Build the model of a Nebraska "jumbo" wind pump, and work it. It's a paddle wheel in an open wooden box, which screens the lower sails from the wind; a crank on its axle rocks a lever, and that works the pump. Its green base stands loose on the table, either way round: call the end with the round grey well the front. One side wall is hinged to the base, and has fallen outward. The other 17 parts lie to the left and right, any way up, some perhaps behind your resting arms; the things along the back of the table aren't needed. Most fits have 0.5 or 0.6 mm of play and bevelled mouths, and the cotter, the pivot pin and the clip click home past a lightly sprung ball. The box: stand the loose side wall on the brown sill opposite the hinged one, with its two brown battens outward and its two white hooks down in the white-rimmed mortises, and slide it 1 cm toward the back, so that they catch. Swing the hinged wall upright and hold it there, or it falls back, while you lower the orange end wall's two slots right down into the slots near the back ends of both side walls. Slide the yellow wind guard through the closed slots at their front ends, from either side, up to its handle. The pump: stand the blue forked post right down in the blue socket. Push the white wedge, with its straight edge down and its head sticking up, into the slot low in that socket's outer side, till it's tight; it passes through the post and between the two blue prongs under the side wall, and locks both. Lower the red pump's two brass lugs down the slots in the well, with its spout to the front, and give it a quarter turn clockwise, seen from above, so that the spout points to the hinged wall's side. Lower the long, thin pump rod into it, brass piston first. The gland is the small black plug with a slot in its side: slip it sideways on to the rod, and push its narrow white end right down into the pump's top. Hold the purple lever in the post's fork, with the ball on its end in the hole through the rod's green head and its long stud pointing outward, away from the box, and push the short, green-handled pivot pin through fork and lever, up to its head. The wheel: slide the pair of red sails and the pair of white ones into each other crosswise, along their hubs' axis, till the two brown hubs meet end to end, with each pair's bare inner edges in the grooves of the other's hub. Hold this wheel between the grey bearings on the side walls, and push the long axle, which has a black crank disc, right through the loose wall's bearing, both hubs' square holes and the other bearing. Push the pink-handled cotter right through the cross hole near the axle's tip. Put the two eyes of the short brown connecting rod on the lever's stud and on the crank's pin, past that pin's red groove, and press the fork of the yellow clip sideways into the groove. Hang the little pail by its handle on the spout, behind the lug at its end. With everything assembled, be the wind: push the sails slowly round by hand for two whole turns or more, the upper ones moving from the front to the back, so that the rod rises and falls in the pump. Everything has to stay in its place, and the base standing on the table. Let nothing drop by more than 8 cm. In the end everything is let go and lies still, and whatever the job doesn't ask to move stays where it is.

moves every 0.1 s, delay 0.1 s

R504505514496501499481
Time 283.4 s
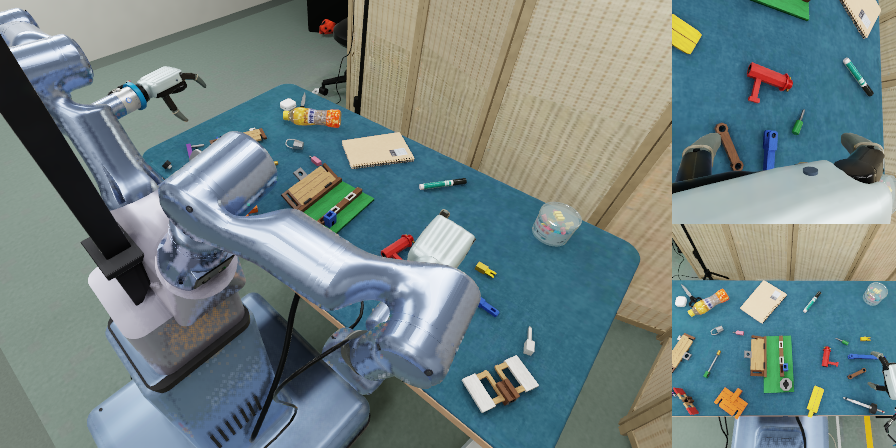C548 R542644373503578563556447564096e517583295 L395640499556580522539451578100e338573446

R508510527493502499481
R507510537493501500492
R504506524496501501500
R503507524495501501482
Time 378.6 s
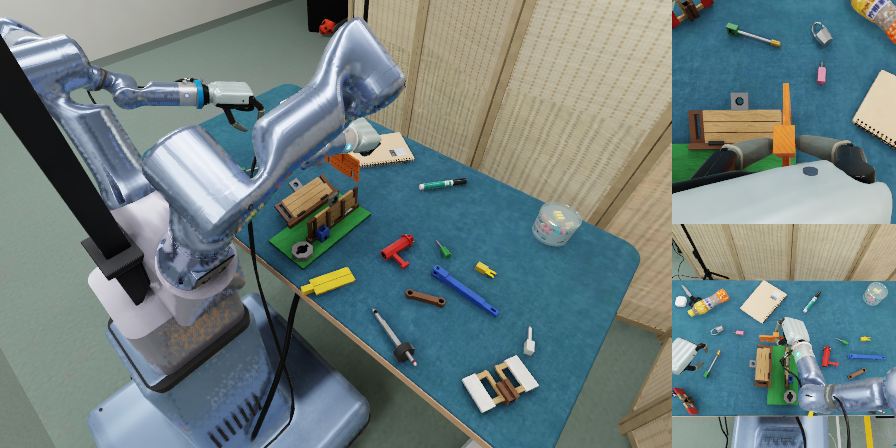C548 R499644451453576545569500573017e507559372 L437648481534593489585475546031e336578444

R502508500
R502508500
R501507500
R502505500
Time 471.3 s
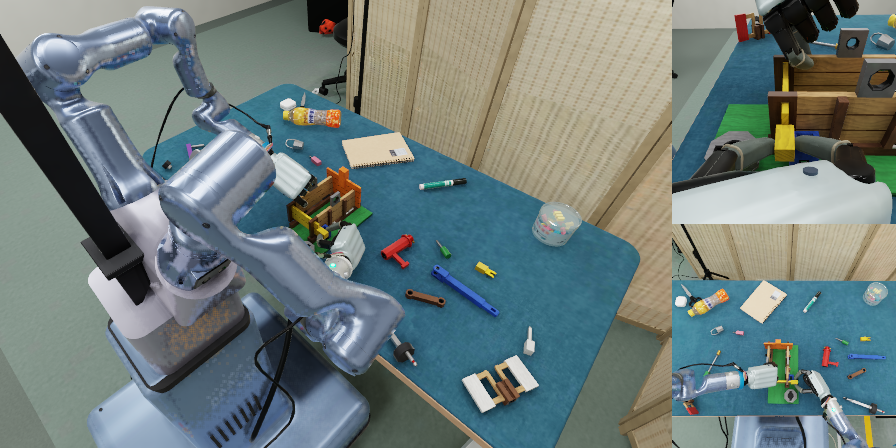C548 R488680410430534563567500574015e503616309 L471676435525594524572499430007e411575458

R499497498 L498504499
R498499497498500502490 L498504498
R496502497497500504490 L498504499
R498504499498500503490 L497504499
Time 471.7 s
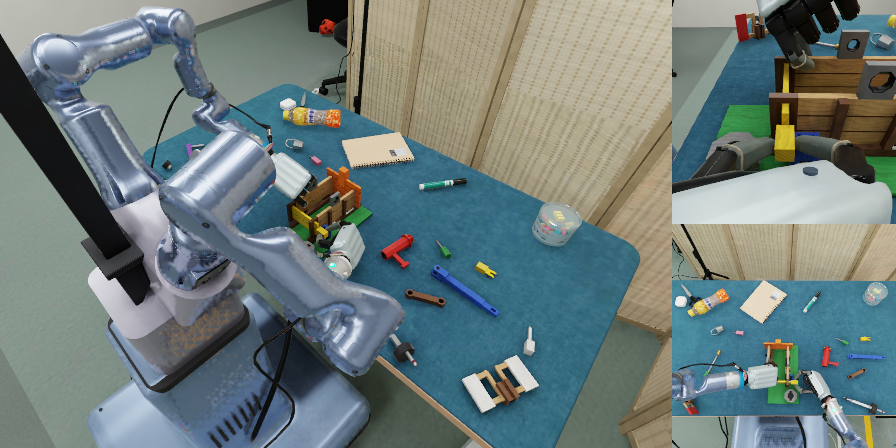C548 R488680410430534563567502574015e503616309 L471676435525594524572499430007e411575458

R500506501 L497504499
R498503502 L498504499
R496500503501500498490 L498504499
R497500502 L497504499
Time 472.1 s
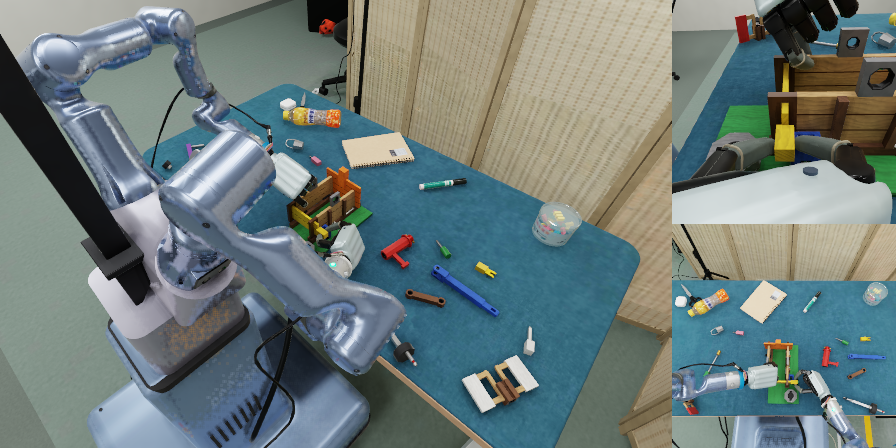C548 R487680410430534563567502574015e503616309 L471676435525594524572499430007e411575458

L497504499
L498504499
L498504499
L497504499
L497504499
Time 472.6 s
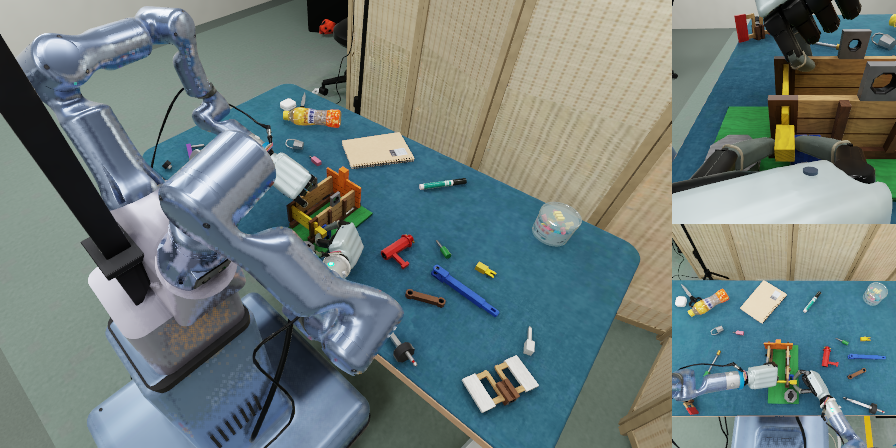C548 R487680411430534563567501574015e503616310 L471676435525594524572499430007e411575458

L498504499
L498504499
L497504499
L497504499
L498504499
L498504499
L497504499
R498500502501498502490 L497504499
R496500503502497503490 L498504499
R494500505501497501490 L498504499
R492500506 L497504499
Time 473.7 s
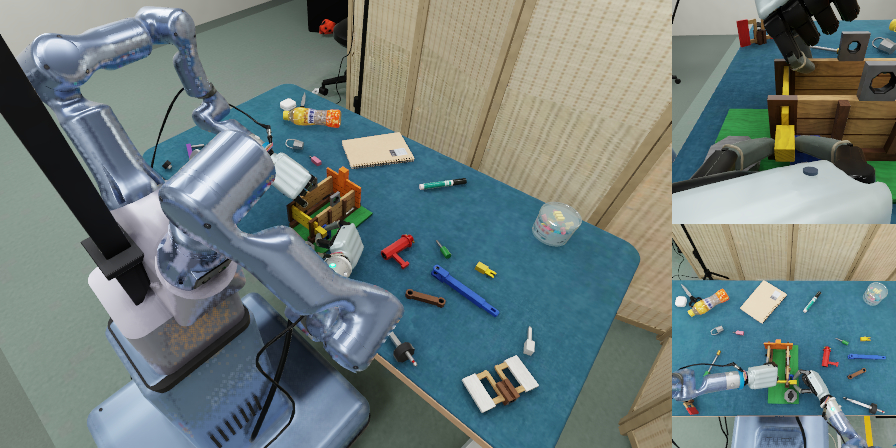C548 R487680411428531562566501575015e503616311 L471676435525594524572499430007e411575458

R492500506 L497504499
R493500505 L498504499
R495500503 L498504499
R496500502 L497504499
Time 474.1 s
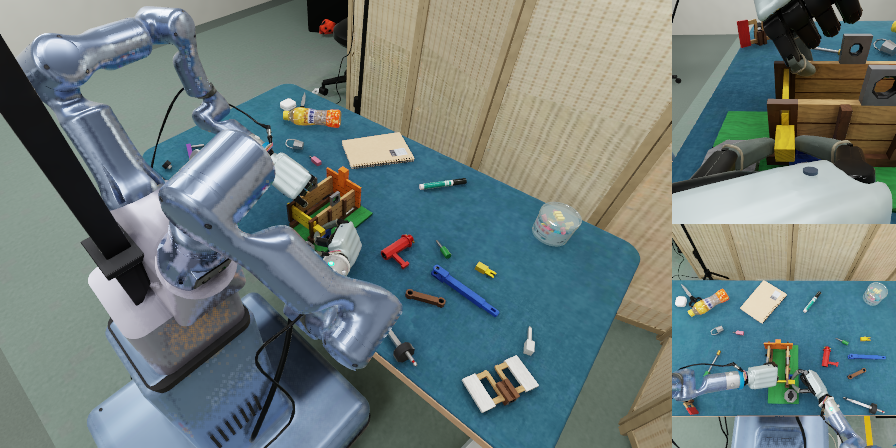C548 R486680412428531562566501575015e503617311 L471676435525594524572499430007e411575458

R495500502 L497504499
R495500502 L498504499
R496500502 L498504499
R496500502 L497504499
R496500502 L497504499
R496500502 L498504499
R496500502 L498504499
R496500502 L497504499
R496500502 L497504499
R496500502 L498504499
R497500501 L498504499
R499500501500499500490 L497504499
R499500501500499499518 L497504499
R499500501500499499518 L498504499
R499500501500499500514 L498504499
L497504499
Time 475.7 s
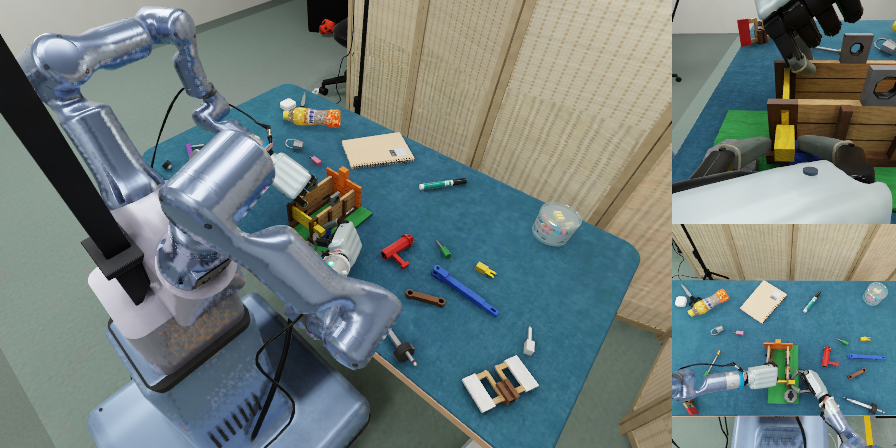C548 R486680412428531562566501575023e503617311 L471676435525594524572499430007e411575458

L497504499
L498504499
L498504499
R504497496 L497504499
R508496493 L497504499
R509496493 L498504499
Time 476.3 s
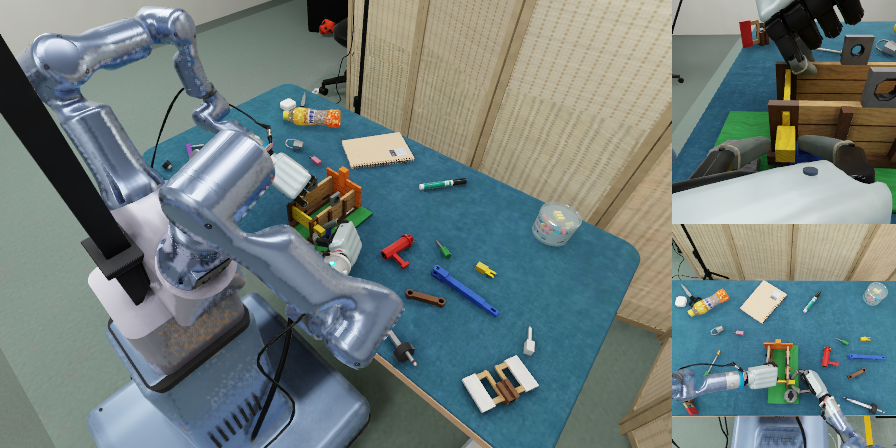C548 R487679411427531561565501576023e504616311 L471676435525594524572499430007e411575458

R505498496 L498504499
R504498496 L497504499
R505497495 L497504499
R507497494 L498504499
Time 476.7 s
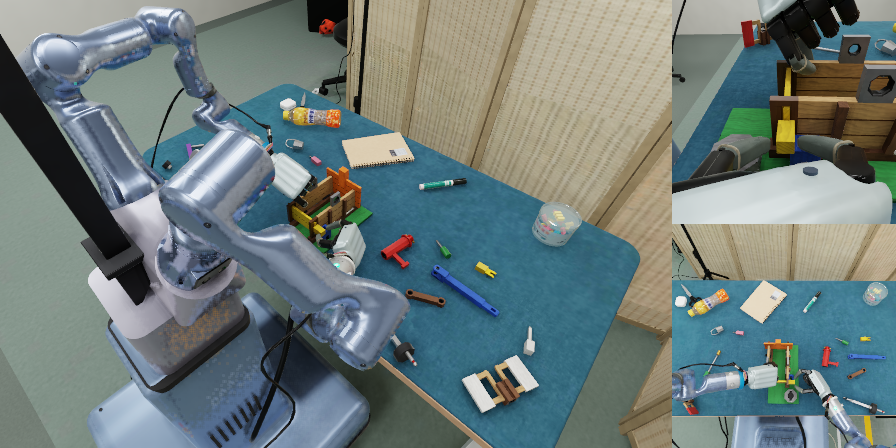C548 R489679409427531561565501576023e505614310 L471676435525594524572499430007e411575458

R507497495 L498504499
R506497495 L497504499
R504497497 L497504499
R502499498 L498504499
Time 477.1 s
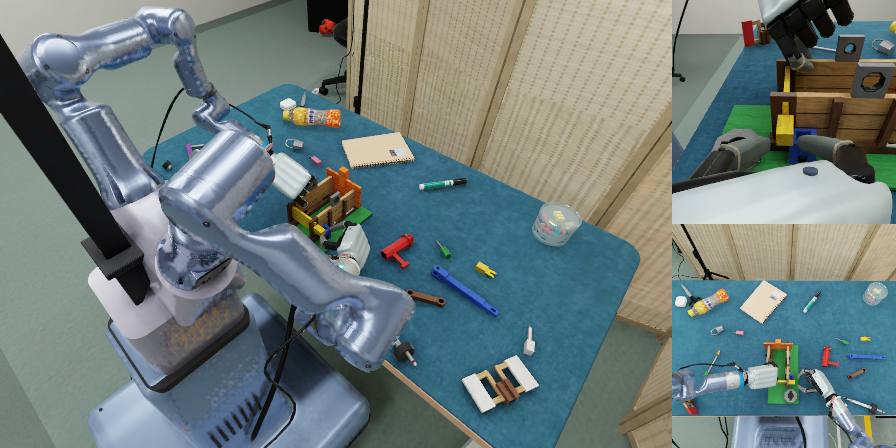C548 R491678408427531561565501576024e506613309 L471676435525594524572499430007e411575458

L498504499
L497504499
L497504499
L498504499
L498504499
L497504499
L497504499
L498504499
L498504499
L497504499
L497504499
L498504499
L499503499
L500501499500500500497
L499501499500500500520
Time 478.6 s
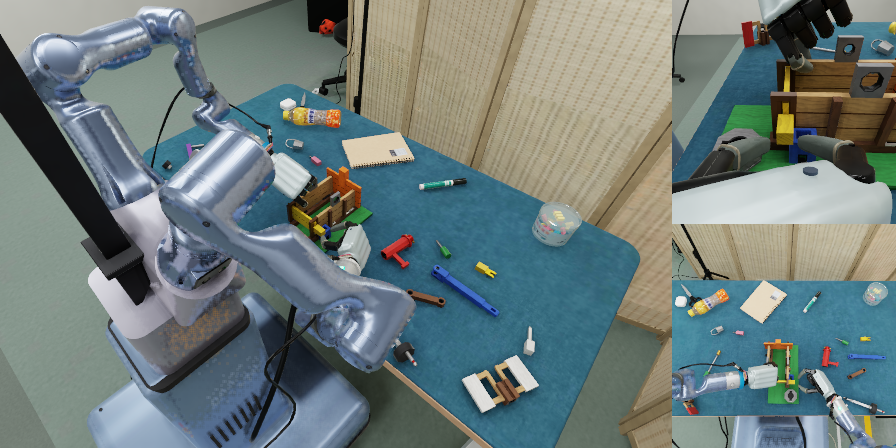C548 R491678407428531562565501576024e506612309 L471676435525594525572499430008e411575458

L499501499500500500520
L499501499500500501513
L500501500500500500505
hold
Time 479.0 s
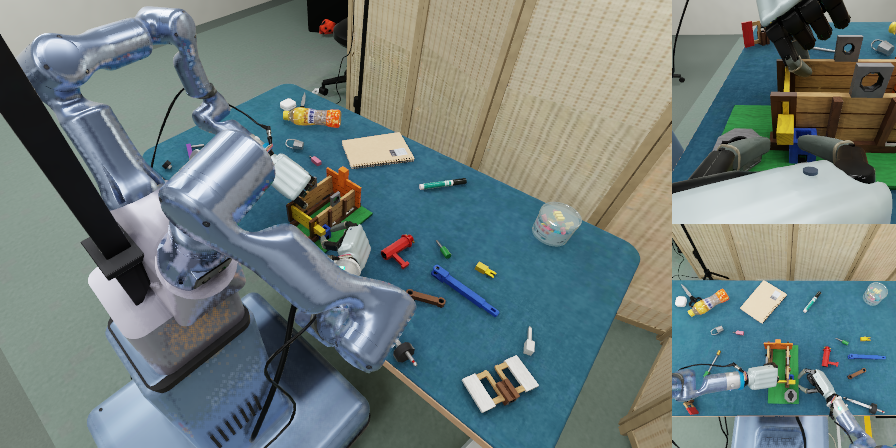C548 R491678407428531562565501576024e506612309 L470677435524594524572500430018e411575458

hold
hold
L498493499
L496486497
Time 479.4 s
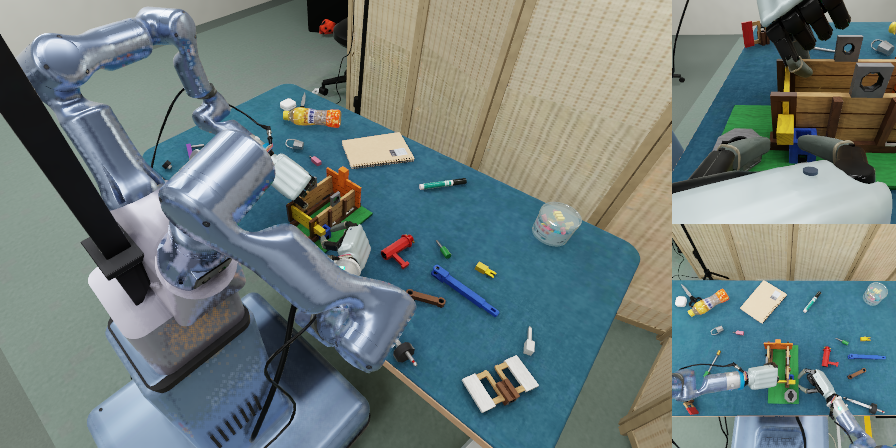C548 R491678407428531562565501576024e506612309 L469675434524594524571499430018e411573458

L496481497
L497481498
L499488499
L501496501
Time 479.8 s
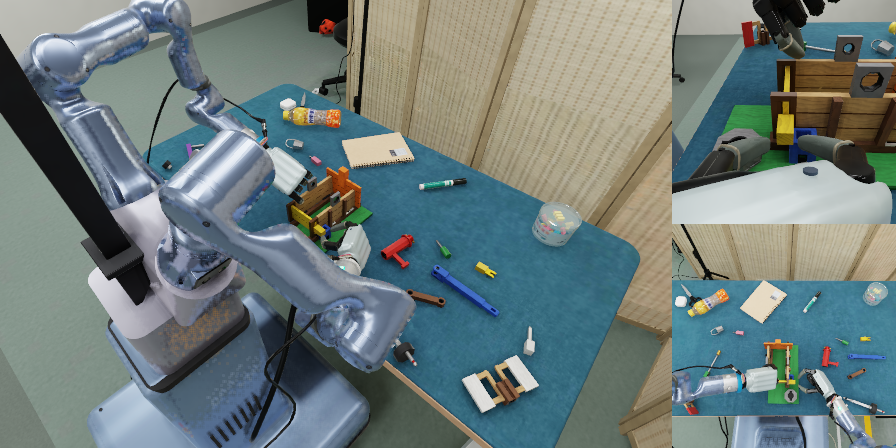C548 R491678407428531562565501576024e506612309 L468670433525594524571499430018e410569459

hold
hold
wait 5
L494496508496494500500
L489493516493489499500
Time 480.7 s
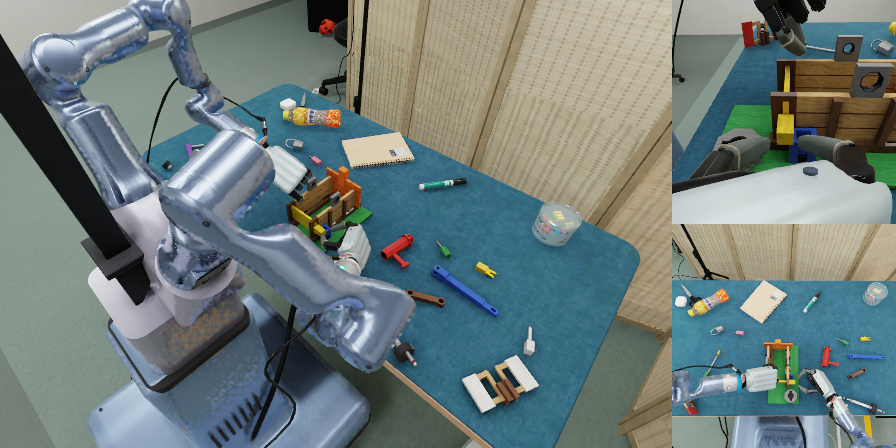C548 R491678407428531562565501576024e506612309 L468668435524595522575497434018e407568460

L484491524492485498500
L482490525491484498500
R514500495495501494500 L483490524491484498500
R527500489491501489500 L484491523492485498500
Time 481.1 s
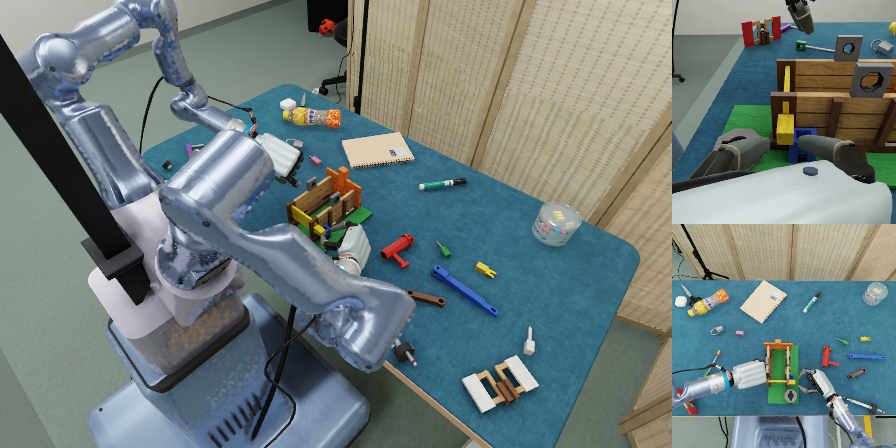C548 R494678406430539560565501576024e508610307 L462665444523596515587487452018e400568462

R525498491493501493500 L488494516494489498500
R524499490492501493500 L488493516494489498500
R528500488490500490500 L486492518492487498500
R525498491493501493500 L489493517494490499500
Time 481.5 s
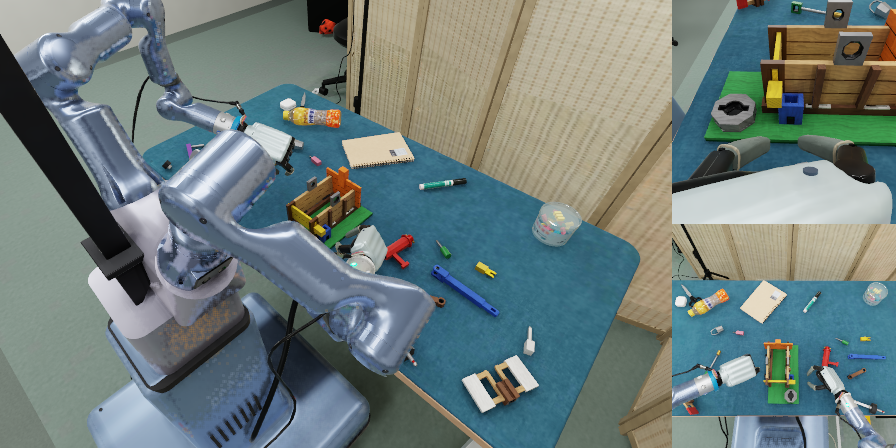C548 R504678402436553556566501575024e512604305 L458662449523597510592482466018e393568464

R524498492492500492500 L489494517494490499500
R527499490490499490500 L487492519493487498500
R525497492493501493500 L488494516495489498500
R523499491493501492500 L488493515494489498500
